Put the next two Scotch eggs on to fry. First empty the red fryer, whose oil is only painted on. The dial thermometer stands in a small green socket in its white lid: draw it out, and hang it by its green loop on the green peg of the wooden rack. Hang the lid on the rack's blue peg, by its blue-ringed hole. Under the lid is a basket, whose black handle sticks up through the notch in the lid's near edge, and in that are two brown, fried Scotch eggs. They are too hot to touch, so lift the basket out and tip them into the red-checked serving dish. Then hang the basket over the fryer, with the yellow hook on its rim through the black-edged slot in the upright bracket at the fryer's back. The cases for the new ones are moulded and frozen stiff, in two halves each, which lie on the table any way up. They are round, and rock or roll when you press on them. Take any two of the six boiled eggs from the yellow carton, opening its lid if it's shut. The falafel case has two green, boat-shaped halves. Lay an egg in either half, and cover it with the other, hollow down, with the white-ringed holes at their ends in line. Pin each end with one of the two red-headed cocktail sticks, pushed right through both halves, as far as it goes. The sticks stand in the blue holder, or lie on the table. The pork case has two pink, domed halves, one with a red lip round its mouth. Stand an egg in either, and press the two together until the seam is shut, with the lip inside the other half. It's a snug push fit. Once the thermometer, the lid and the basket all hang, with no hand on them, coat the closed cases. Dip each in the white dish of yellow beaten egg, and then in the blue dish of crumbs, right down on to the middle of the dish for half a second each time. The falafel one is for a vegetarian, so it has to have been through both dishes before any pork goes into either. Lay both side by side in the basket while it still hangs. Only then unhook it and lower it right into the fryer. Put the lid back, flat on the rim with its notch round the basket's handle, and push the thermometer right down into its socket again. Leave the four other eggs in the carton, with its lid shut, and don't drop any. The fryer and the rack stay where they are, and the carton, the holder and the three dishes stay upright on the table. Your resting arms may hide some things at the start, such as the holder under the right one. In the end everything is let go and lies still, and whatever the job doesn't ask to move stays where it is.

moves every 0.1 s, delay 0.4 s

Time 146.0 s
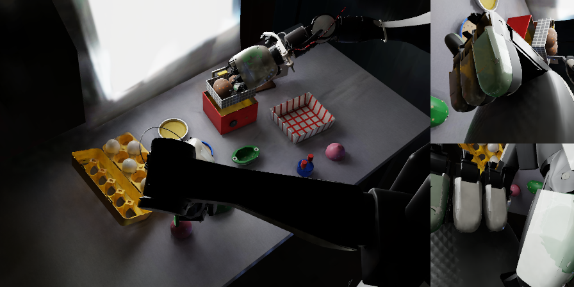C551 R515690456492599514587500549018 L470720399468594510532500595061

hold
hold
hold
hold
R513493497498503499490
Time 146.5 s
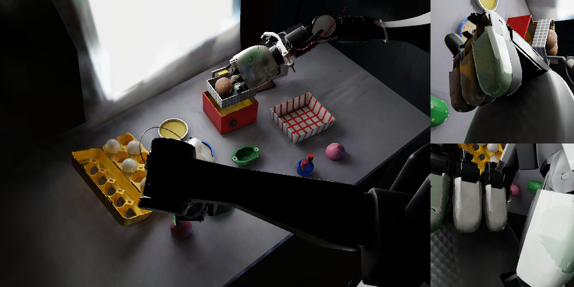C551 R515690456492599514587500549018 L470720399468594510532500595061

R527487493496505498490
R543481487495509498490
R553480485494512498490
R558490481493512499490
R559502480493513499490
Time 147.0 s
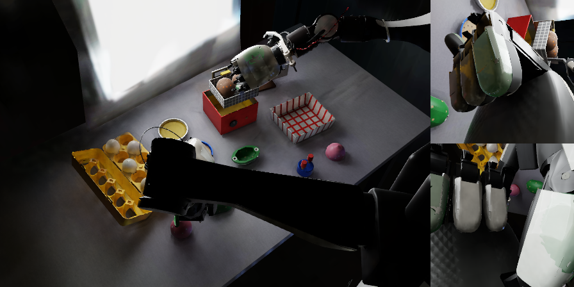C551 R519688455494599511589500545018 L470720399468594510532500595061

R559516481493514499490
R557525481493513499490
R558529484491514496490
R559528488491516494490
R541517508484513493490
